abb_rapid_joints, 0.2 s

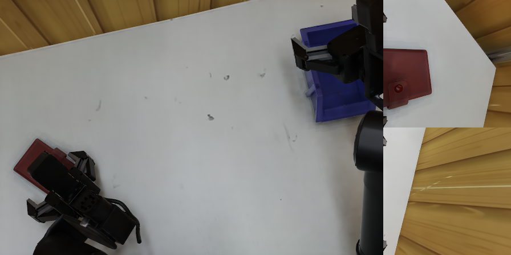R joints 0 -11 -15 -135 21 74 52, 455 -321 222, 78 23 -59, 27 -96 -1, 107. L joints 11 14 -29 -110 42 18 81, 341 203 23, 51 54 -66, 63 -77 -15, 107. Camera 203 -48 954, 18 -4 -98, -23 -97 0
T_ROB_R: MoveAbsJ [0.3,-10.9,-15.0,-135.4,21.3,73.7,52.4], vmax, fine, tool0;
T_ROB_R: g_MoveTo 106.6;
T_ROB_L: MoveAbsJ [11.4,14.2,-29.4,-109.5,42.1,17.9,80.6], vmax, fine, tool0;
T_ROB_L: g_MoveTo 106.6;

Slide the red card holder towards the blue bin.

T_ROB_L: MoveAbsJ [12.8,13.7,-30.2,-109.8,40.6,14.7,79.5], vmax, fine, tool0;
